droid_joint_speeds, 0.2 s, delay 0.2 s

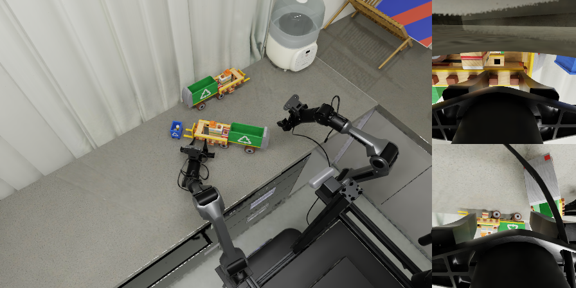R joints 13 72 -68 -4 49 3, 340 -230 218, 64 17 -75, -24 97 1, 77. L joints -8 132 -74 45 -60 -26, 541 98 69, 67 -75 1, 75 67 -1, 45. Camera -135 486 1302, 43 -30 -85, -58 -81 0

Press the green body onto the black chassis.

[-0.45, -0.22, 0.21, 0.05, -0.02, -0.08, 0.08, -0.02, -0.02, 0.04, -0.07, 0.00, 0.05, 1.00]
